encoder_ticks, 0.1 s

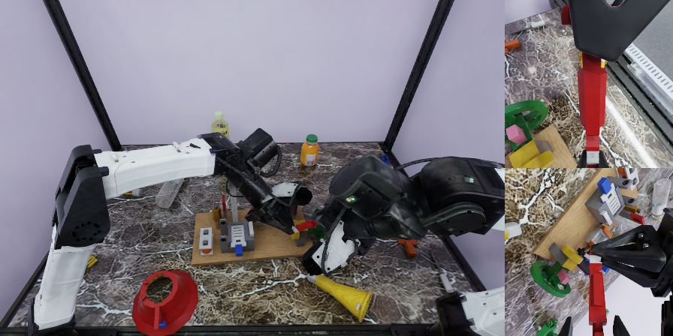R joints 77 68 69 -57 25 -76, 146 -139 238, 54 37 -76, 43 65 62, 30. L joints -56 123 110 -51 45 53, 182 -83 171, -42 -66 -62, -86 51 4, 8. Camera -171 -6 653, 76 1 -65, 0 -100 -1
2921,2822,2828,1398,2335,1187,30,1410,3449,3305,1466,2561,2656,8

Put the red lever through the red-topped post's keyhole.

2905,2831,2814,1433,2327,1172,30,1410,3449,3305,1466,2560,2656,0
